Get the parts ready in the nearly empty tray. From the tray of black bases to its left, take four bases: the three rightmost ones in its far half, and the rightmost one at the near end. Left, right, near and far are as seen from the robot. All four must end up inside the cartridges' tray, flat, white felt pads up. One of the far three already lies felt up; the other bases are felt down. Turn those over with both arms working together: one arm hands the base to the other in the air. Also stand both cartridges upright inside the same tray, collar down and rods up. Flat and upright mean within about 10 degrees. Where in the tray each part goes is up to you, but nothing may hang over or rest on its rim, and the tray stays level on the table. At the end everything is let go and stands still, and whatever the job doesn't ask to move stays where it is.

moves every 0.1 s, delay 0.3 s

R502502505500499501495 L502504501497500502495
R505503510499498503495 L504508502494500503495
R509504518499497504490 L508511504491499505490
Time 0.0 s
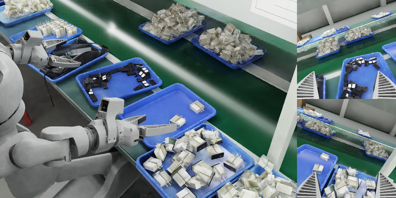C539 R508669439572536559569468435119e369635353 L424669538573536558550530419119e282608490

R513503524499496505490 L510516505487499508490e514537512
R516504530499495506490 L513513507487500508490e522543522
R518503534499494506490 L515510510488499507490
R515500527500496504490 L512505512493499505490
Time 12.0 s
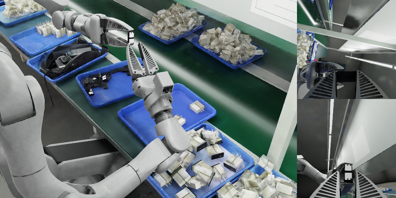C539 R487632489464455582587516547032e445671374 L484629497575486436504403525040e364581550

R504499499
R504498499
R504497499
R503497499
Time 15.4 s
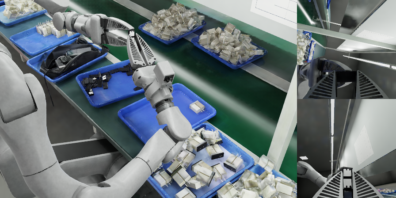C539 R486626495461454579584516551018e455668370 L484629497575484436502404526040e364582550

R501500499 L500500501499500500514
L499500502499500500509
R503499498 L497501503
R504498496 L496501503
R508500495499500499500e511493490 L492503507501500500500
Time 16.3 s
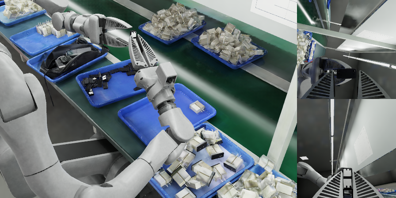C539 R488627493460455580584516551018e458666368 L482630498575485436502403526049e363582550

R511519510491501495500 L498519514509499504500
R513527513488502494500e518488494 L499527517511499506500
R514524512489502494500 L500525517510499505500e495500500
R514525512489502493500 L501525517511499505500e495501500
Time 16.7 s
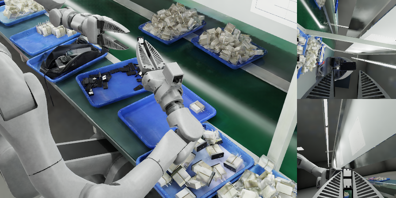C539 R493634495460467585586518547018e463663366 L480638505576496435508402516049e361581550

R515528514487503493500 L498532518512499507500
R514524512489502495500 L499527517510499506500
R513524511489502494500 L501524518511499506500
R516528514487502493500 L501527518513499507500
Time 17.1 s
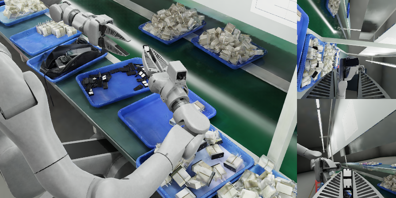C539 R499645501461484591589518542018e469659365 L480649511577513437516401500049e359580550

R513523512489502494500 L502521516511499505500
R515521512489502494500 L502519514511499505500
R515527513487502494500 L502523515512499507500
R515521512489502494500 L502517513510499506500
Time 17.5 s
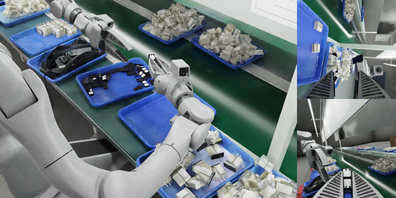C539 R504656506462503593592517537016e475656366 L480660518575530441526405485049e360578550

R516521512490502494500 L503515512510499506500e499497499
R517526513488503493500 L504517513511499507500e500496499
R515521512489503494500 L503515511509499506500
R514520513490502494500 L502515509509499507500
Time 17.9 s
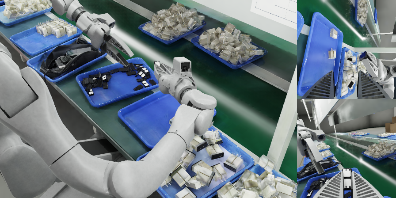C539 R508667511465521591594516532016e480653370 L480669524572546448535411470049e360575549

R516524514488502493500 L504515511511499508500
R515519513490502494500 L504512510510499506500
R516517514490502494500 L504511509510499506500
R516524515488502494500 L504513510511499508500
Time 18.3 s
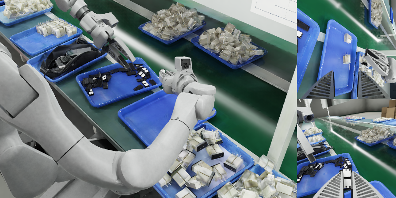C539 R514679515471539587596512526016e484650375 L481677529567560457545421459049e361573549

R515517514490502495500 L504510508509499507500e508496499
R516516515491503494500 L504510508509499507500e509498499
R517524515489503493500 L502515508510498508500
R513520514490502495500 L503512506509499507500
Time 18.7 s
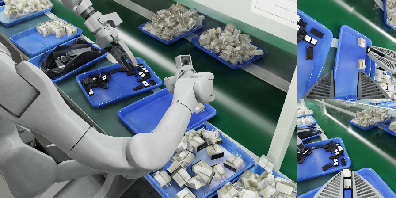C539 R519690520477555580597509522016e488647385 L482682533561573468553433448049e365569548

R513519514491502495500 L505509506509499507500
R514524514490502494500 L506510509511499509500
R510520512492501496500 L506508506509499507500
R507515510497501498500e494501520 L506509507510499508500e520503497
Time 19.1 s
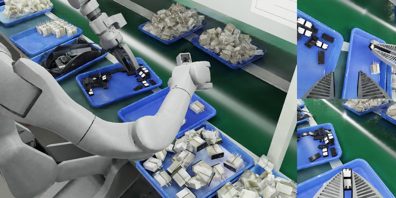C539 R524700524484569571598504518016e490645395 L482687537553583480561447441049e370568547

R505518506498501498500e492505514 L505513511513498510500e526506496
R498519503 L502521510514498512500
R497516501 L504520509514499512500
R500512500 L507519509513499511500
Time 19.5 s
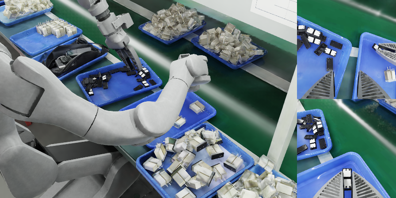C539 R529709528489576564599501516016e490644405 L485690541543590495567465435049e380566545

R500509500 L505519507512499510500e537512486
R500506500 L504515504509499507500e528512489
R499504500 L501516501504499504500
R499503500 L500514501
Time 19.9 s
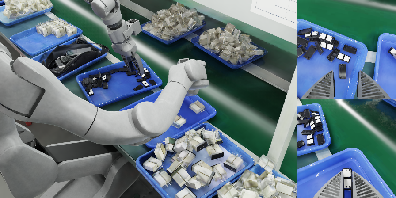C539 R529714528489576564599501516016e488645406 L486698546527595515573490432049e395567540

R500503500 L499512501
R500503500 L499509501501500501500
R500502500 L500507501
R500502500 L500507501
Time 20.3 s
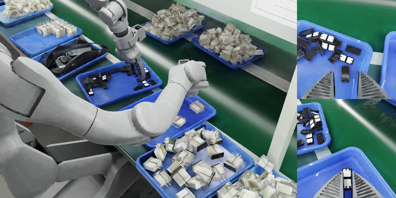C539 R528715528489576564599501516016e488645407 L487703546522595520574497433049e402571537

L499507502
L500507501
R500501500 L500506501
L500504501
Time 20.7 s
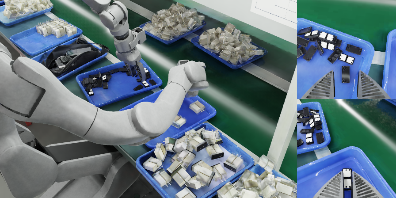C539 R528716528489576564599501516016e487646407 L487706546522595521574498433049e403573537

L500502501
L500501501
L500501502
hold
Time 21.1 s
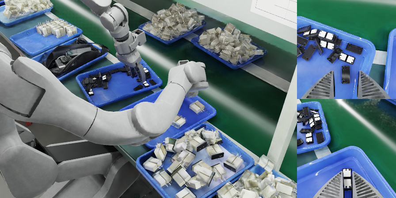C539 R528716528489576564599500516016e487646407 L487707546522595521574498433049e404574536

hold
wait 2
R500499499500500500514 L500505500501500501495
R500499499500500500513 L500510500500500501495
R500499499500500500508 L499510500500500500490
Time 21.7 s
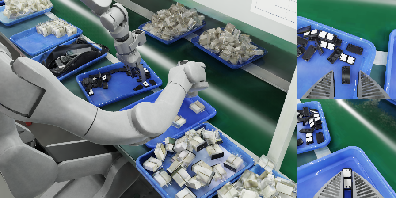C539 R528716528489576564599500516016e487646407 L487707547522595521574498433049e404574536

R501498499 L499508500500500500490
R501497499 L499508499500500500490
R501496498 L500508500500500500492
R501495498 L500508500500500500495
